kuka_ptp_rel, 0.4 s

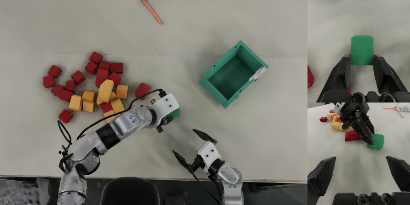R joints 3 -31 -6 -17 22 13 47, 253 -126 56, 63 71 -30, 74 -67 -4, 82. L joints -79 16 -57 30 -54 52 -7, 347 -76 33, 31 -52 -79, -85 -52 1, 31. Camera 45 -40 1227, 27 1 -96, 3 -100 0

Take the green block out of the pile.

L: PTP_REL {A1 0.07, A2 -0.01, A3 -0.06, A4 0.16, A5 0.21, A6 -0.21, A7 -0.21}
L: GRIP(0.0)
